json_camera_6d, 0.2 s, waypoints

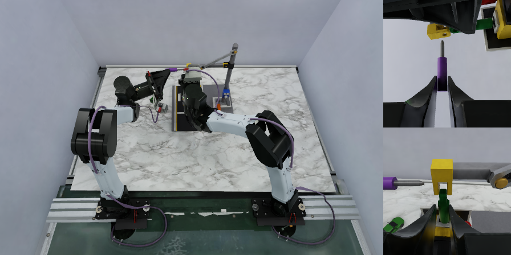R -10 -210 835, -6 -89 45, 100 -5 2, 14. L -95 -220 799, 92 -37 11, 0 28 96, 13. Camera 840, 0 -49 -87
{"right": {"position": [-0.010, -0.210, 0.835], "rotation": [-0.006, -0.448, -0.894, 0.998, -0.055, 0.020], "gripper": 0.014}, "left": {"position": [-0.095, -0.220, 0.799], "rotation": [0.386, 0.886, -0.257, 0.002, 0.278, 0.961], "gripper": 0.013}}

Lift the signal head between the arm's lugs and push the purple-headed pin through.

{"right": {"position": [-0.011, -0.213, 0.829], "rotation": [-0.007, -0.448, -0.894, 0.999, -0.051, 0.018], "gripper": 0.000}, "left": {"position": [-0.094, -0.219, 0.802], "rotation": [0.384, 0.884, -0.267, 0.002, 0.289, 0.957], "gripper": 0.000}}
